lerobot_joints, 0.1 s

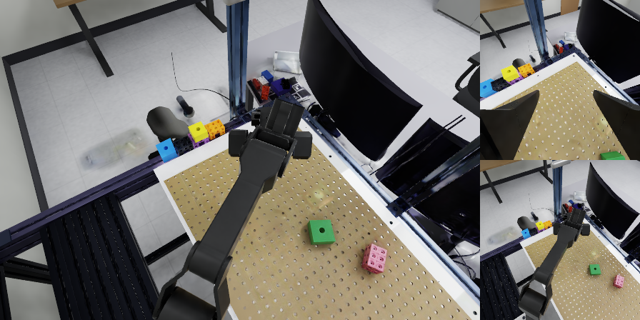R joints 32 113 103 -37 -14 -17, 430 321 211, 44 56 -70, 81 -59 3, 86. Camera 163 33 754, 27 43 -86, 84 -54 0
{"j1.pos": 32.2, "j2.pos": 112.6, "j3.pos": 103.3, "j4.pos": -37.0, "j5.pos": -14.1, "j6.pos": -16.7, "grip.pos": 100}

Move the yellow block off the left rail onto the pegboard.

{"j1.pos": 41.6, "j2.pos": 125.1, "j3.pos": 112.6, "j4.pos": -35.4, "j5.pos": -18.6, "j6.pos": -21.8, "grip.pos": 100}
